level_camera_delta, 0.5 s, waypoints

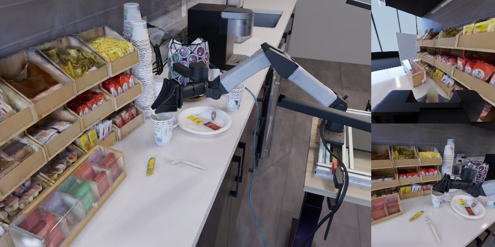R -107 537 1019, -85 -1 -53, -53 -1 85, 28. Camera 681, 0 50 86, 100 0 0

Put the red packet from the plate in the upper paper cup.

R506508505500501497515
